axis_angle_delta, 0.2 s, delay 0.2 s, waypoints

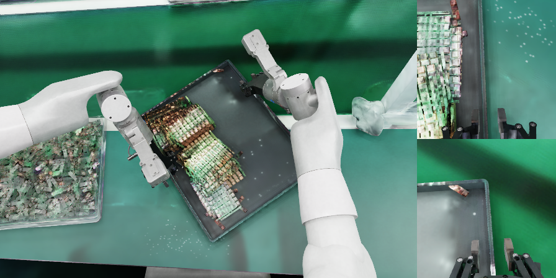R 648 -111 47, 53 49 -69, 67 -74 -1, 29. L 352 56 49, -38 -34 -86, -67 74 0, 21. Camera 172 -182 858, 34 18 -92, 16 -98 -13

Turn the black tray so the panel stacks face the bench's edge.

right position: 0.7 0.4 -0.1; rotation: -0.60 0.70 -0.38 1.5; gripper: 3.0
left position: 0.3 0.3 0.0; rotation: -0.60 0.68 -0.42 2.6; gripper: 2.2
